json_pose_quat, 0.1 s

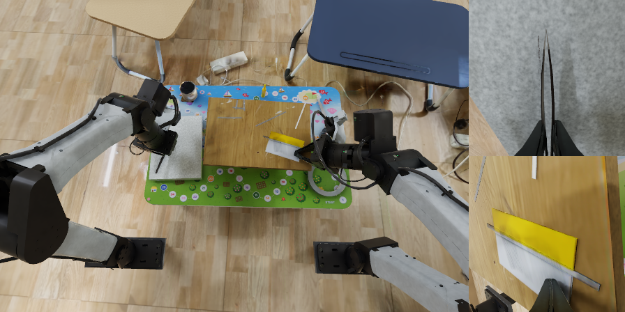R 259 -153 119, 28 69 -67, -13 -67 -73, 0. L 288 222 52, 3 -1 -100, -27 -96 1, 7. Camera 53 6 715, 31 2 -95, 2 -100 -1
{"right": {"position": [0.259, -0.153, 0.119], "rotation": [0.392, -0.907, 0.114, -0.104], "gripper": 0.000}, "left": {"position": [0.288, 0.222, 0.052], "rotation": [0.005, 0.991, -0.135, 0.017], "gripper": 0.007}}

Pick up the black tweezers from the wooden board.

{"right": {"rotation": [0.392, -0.907, 0.114, -0.105]}, "left": {"position": [0.288, 0.225, 0.043], "rotation": [0.004, 0.990, -0.140, 0.024], "gripper": 0.005}}
